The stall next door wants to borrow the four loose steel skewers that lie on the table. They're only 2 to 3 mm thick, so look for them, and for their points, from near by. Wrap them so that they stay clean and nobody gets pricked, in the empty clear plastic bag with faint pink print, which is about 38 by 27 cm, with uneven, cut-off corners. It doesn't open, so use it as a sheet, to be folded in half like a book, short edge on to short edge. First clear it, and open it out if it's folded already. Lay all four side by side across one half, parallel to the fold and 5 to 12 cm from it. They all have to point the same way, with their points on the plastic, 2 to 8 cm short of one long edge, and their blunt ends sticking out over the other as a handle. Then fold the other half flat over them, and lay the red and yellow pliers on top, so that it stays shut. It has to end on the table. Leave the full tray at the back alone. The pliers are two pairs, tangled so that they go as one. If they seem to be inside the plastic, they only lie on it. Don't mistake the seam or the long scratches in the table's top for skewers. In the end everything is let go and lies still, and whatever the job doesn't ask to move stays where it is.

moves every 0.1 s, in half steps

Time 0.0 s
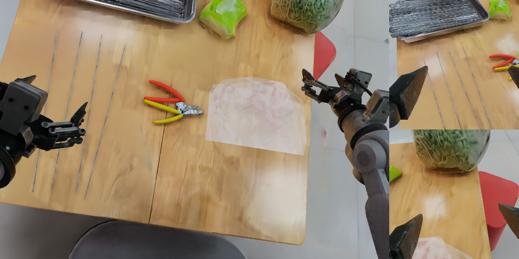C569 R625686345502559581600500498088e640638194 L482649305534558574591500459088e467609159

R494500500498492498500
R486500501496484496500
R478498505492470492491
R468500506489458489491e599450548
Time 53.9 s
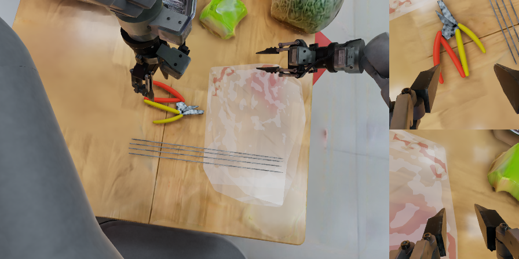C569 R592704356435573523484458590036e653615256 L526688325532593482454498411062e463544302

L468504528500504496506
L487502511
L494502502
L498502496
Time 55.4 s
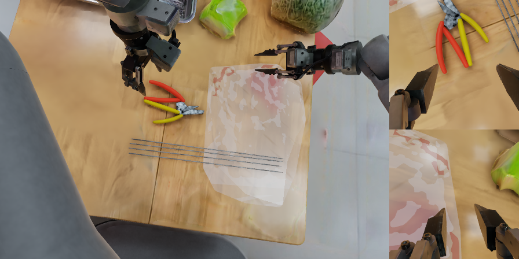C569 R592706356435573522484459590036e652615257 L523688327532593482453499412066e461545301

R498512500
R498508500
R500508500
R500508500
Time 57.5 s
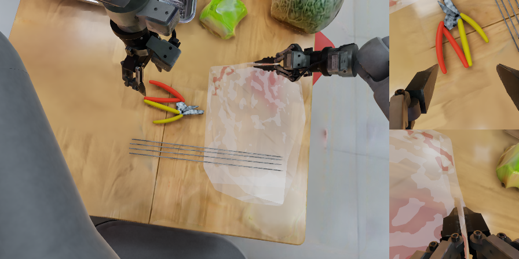C569 R592709356436573522484458589008e651616257 L523688327532593482453499412066e461545301

R500474498500500496492
R498460496500500496492
R496446492502500494492
R495442488502500492492
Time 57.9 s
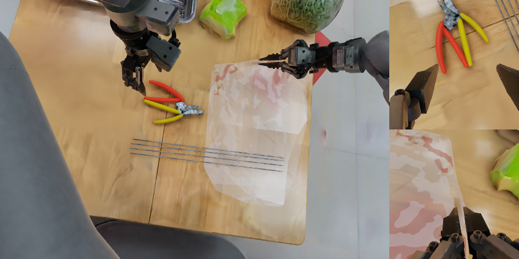C569 R593701355440577523483460590008e657613254 L523688327532593482453499412066e461545301

R493430478504502492492
R492424470503504490492
R490424459501502490492
R489426455501502490492
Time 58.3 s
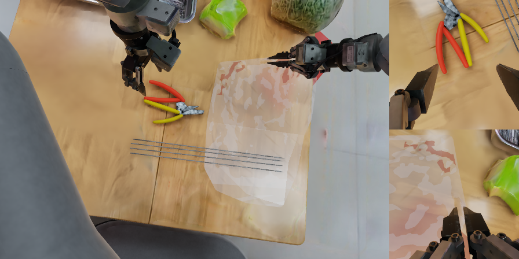C569 R592688348447581525483461590008e666609247 L523688327532593482453499412066e461545301

R491434448503504490492
R489438443504506492492
R488446433504506494492
R490448430504508494492
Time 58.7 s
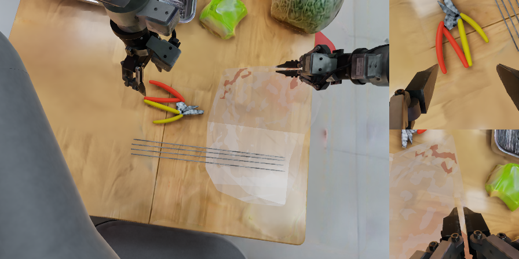C569 R592676337454584530486460591008e674604238 L523688327532593482453499412066e461545301

R490460428504508494492
R488466429506506496492
R491480448
R493486452506502498492
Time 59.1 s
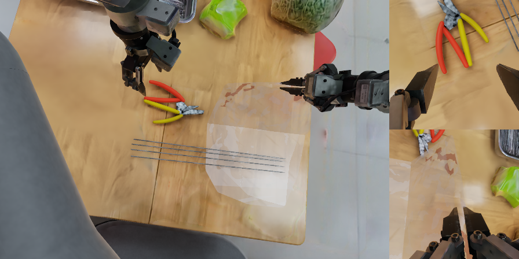C569 R590670325459584535490457590008e680600229 L523688327532593482453499412066e461545301

R495488450510506497492
R490492436512504499492
R492494436516504499492
R494502434520502499492
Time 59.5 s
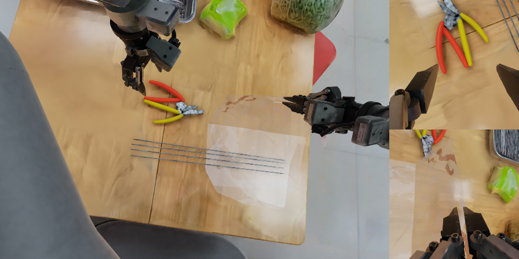C569 R590668316461579547493446584008e684595218 L523688327532593482453499412066e461545301

R492506430522500499492
R492516426524500497492
R490520426526500499492
R490528424526500499492
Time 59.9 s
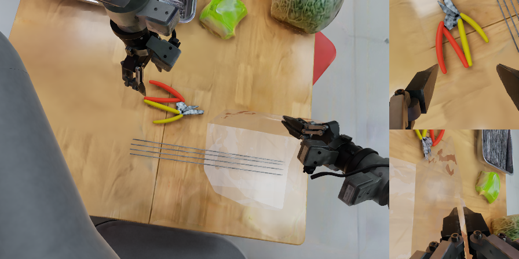C569 R589668305463567565492428569008e687590206 L523688327532593482453499412066e461545301

R494534424528500498492
R492540426528500498492e493508450
R496550428526500497492e485524451
R496546434526500499534
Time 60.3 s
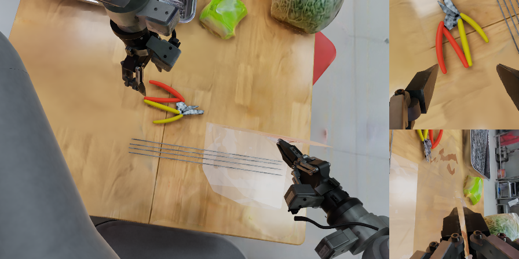C569 R588672294464548580491413549010e685591197 L523688327532593482453499412066e461545301

R498542436526500499534
R498538434522502499529
R498538430518504499511
R496552438508506504500e467538450
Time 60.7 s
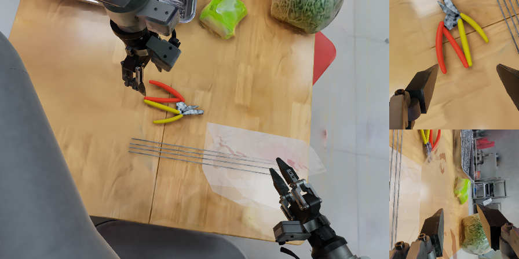C569 R587676284465534587491406533041e682596191 L523688327532593482453499412066e461545301

R497572448496508508500e463540448
R504548472496506506500
R505550480486506509500
R501562482479508513500
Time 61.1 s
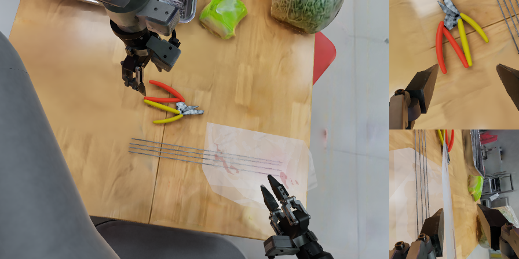C569 R587689275467537587500408539041e677602184 L523688327532593482453499412066e461545301

R499568484473508518500e483518479
R501566488471508520500e485514483
R504534472484506509500
R500506456
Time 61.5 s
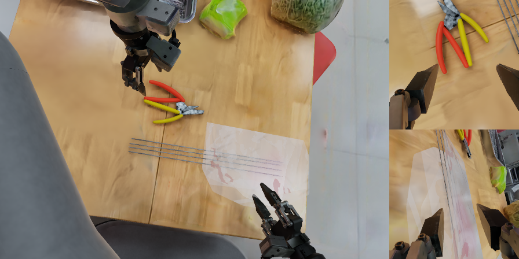C569 R587698271466546582510415552041e675603181 L523688327532593482453499412066e461545301

R495500448
R496498456
R498500466
R497500474
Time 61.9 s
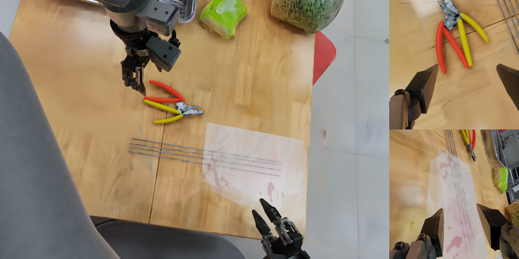C569 R586697263466546582510415552041e675601178 L523688327532593482453499412066e461545301

R499486478
R499470476e507476484
R497478484e503482484
R500494492
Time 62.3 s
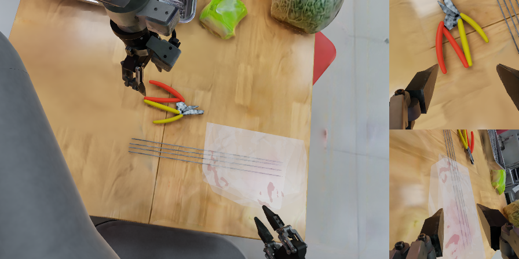C569 R586694259466546582510415552041e676598176 L523688327532593482453499412066e461545301

hold
hold
hold
hold
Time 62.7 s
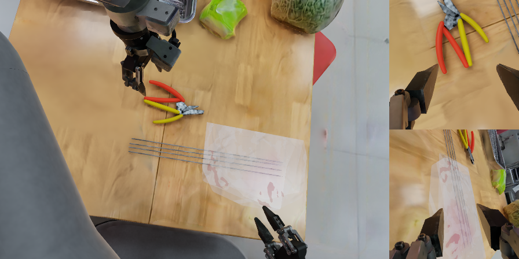C569 R586694259466547582510415552041e676598176 L523688327532593482453499412066e461545301

hold
hold
hold
hold
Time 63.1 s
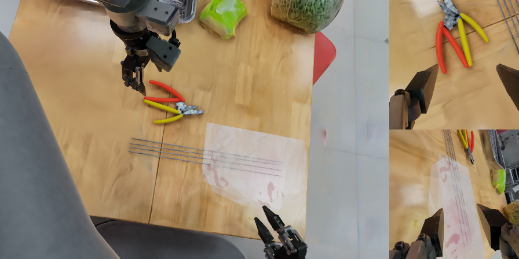C569 R586694259466547582510415552041e676598176 L523688327532593482453499412066e461545301

hold
hold
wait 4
R512492505 L508506500
R525484509 L514512497
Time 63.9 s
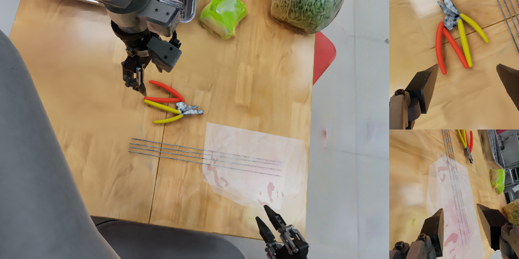C569 R587693260466546582510415552041e677596177 L524689327532593482453499412066e462546302

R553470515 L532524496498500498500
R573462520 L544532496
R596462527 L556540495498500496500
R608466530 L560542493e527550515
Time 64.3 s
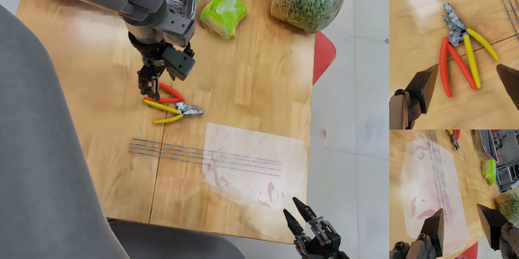C569 R600686264466546582511416552041e684584182 L532694325534592480453498412066e467551305

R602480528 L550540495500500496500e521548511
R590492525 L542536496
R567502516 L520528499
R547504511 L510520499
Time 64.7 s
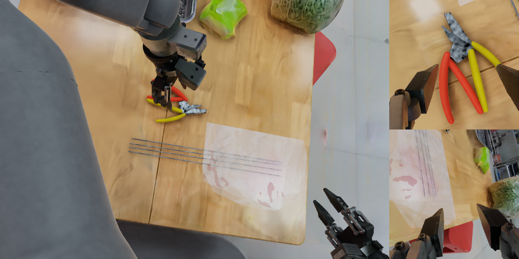C569 R617683269466546582511415552041e689572190 L540701324535591480452499412066e471559307

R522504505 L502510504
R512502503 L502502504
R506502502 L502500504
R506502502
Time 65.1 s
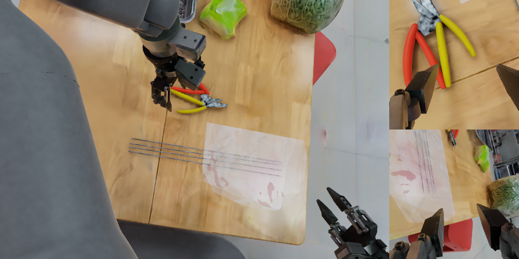C569 R619684269466546582510415552041e690571191 L540703324535591480452499412066e472560307

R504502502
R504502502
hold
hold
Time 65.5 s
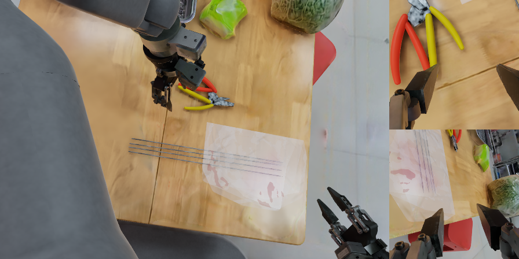C569 R620684270466546582510415552041e690571191 L541703324535591480453499412066e472560307

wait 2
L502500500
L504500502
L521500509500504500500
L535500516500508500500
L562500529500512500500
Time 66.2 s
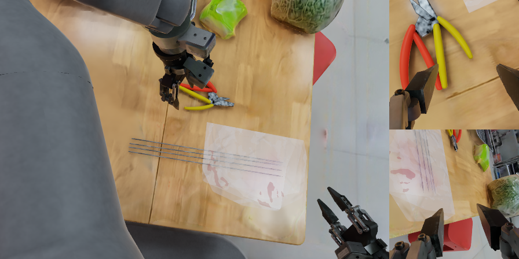C569 R620684270466546582510415552041e690571191 L545703325535591479450499413066e475561308

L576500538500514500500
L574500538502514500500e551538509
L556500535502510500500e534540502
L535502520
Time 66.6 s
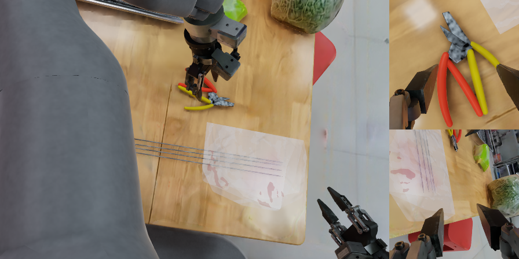C569 R620684270466546582510415552041e690571191 L560702332533591475441499419066e487568310

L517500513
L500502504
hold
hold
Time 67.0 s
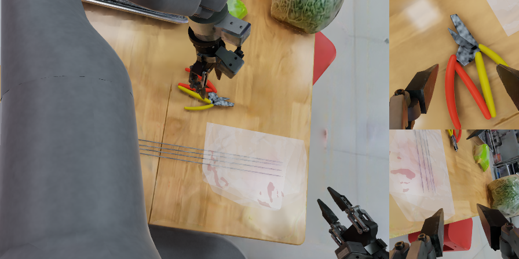C569 R620684270466546582510415552041e690571191 L561703333533591476441499419066e488569310

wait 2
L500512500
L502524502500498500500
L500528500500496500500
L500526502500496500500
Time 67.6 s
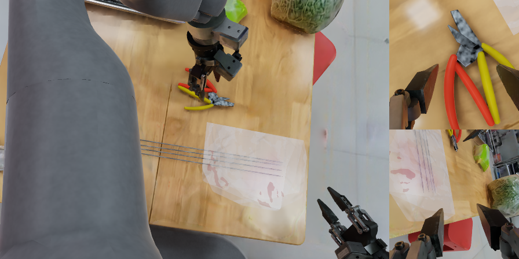C569 R620684270466546582510415552041e690571191 L562707333533591476443499418066e489572310

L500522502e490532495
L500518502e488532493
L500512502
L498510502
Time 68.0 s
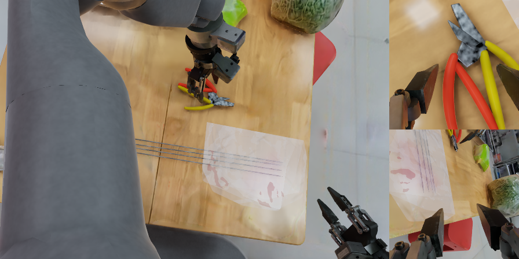C569 R620684270466546582510415552041e690571191 L562710333533591476443499418066e488577309

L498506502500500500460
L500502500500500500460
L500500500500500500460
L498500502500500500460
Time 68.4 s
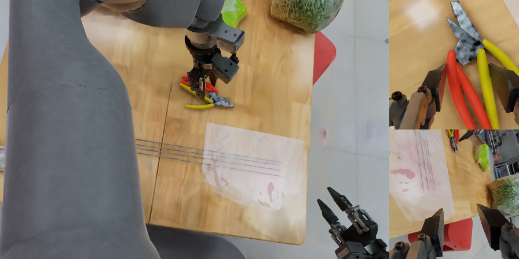C569 R620684270466546582510415552041e690571191 L562711333534591476443499418047e488577309

L498500502500500500460
L498500502500500502460
L500494500
L500488500
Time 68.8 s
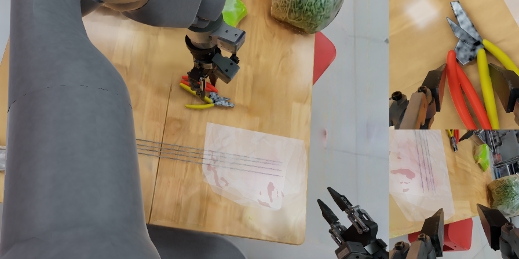C569 R620684270466546582510415552041e690571191 L562711333533591476443499418047e488577309

L500478500e478494497
L498470502e472492498
L506478500
L506490498
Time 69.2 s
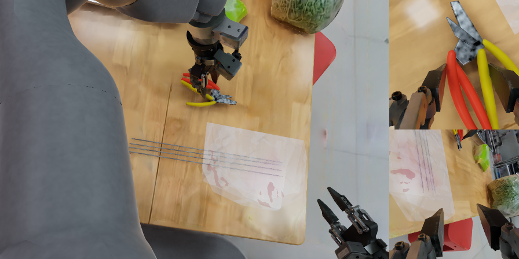C569 R620684270466546582510415552041e690571191 L561706333533591476444498417047e485576309

hold
hold
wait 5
L506494494
L511486485
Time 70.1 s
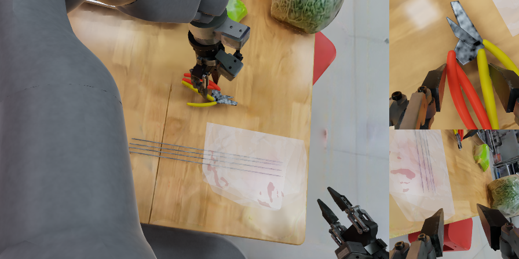C569 R620684270466546582510415552041e690571191 L562705332532591476443498418047e485575309

L530476462
L545468441
L567470408e488500497
L576478392e492516496
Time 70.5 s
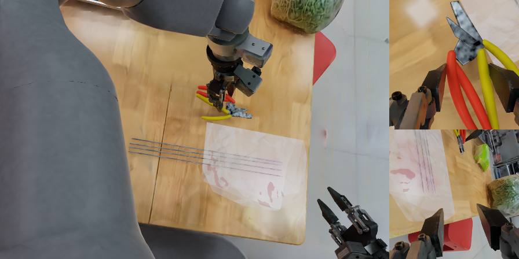C569 R620684270466546582510415552041e690571191 L571700321532592477444499417047e484573309

L587488377
L585496377
L580506383
L570514392e525560489
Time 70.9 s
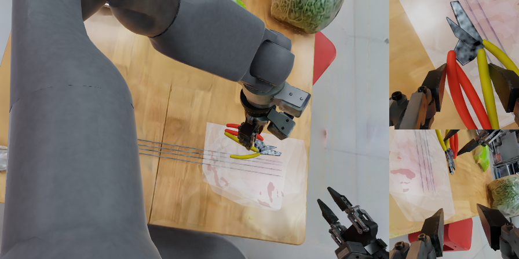C569 R620684270466546582510415552041e690571191 L588700299532592477444499417047e490578309

L551524417e517566485
L543528437
L522532471
L507532490
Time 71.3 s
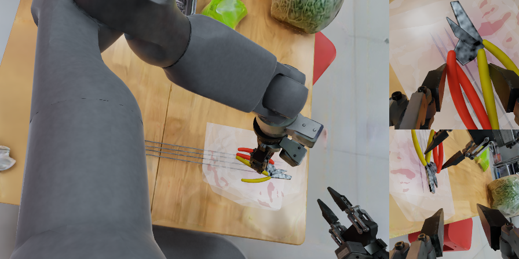C569 R620684270466546582510415552041e690571191 L595705288533591476443499418047e494588307

L498528500
L498522498e495524490
L500512498e494518492
L500504498
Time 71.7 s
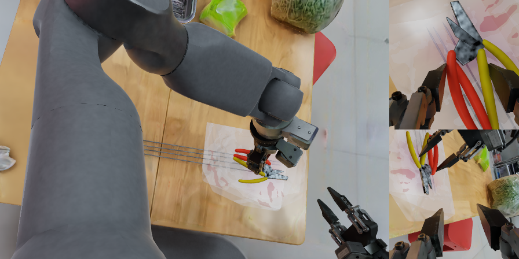C569 R620684270466546582510415552041e690571191 L595709288533591476443499418047e494591306

hold
hold
hold
L500502500500498500518
L500502498500498500518
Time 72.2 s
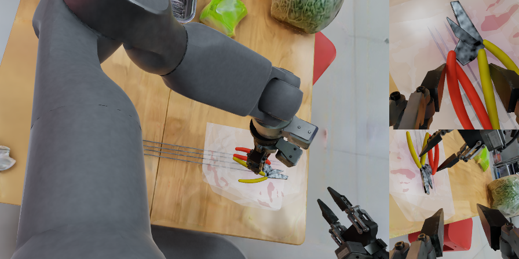C569 R620684270466546582510415552041e690571191 L595709289533591476444499417054e493591306

L500502498500500498515
hold
hold
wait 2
L500490500
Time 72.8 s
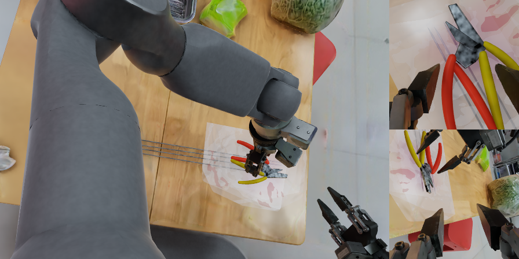C569 R620684270466546582510415552041e690571191 L595709288534591476444499417063e493591305

L500480500
L502458502
L502442502
L493428510
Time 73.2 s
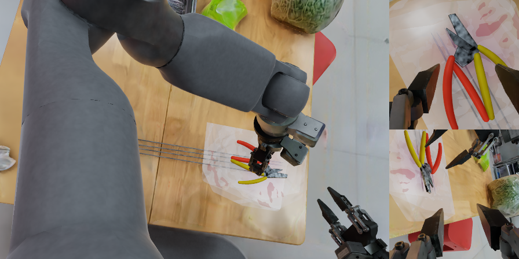C569 R620684270466546582510415552041e690571191 L594700288533591476444499417063e490587307

L479422517
L456424533e438454504
L438426542e426450496
L417440557
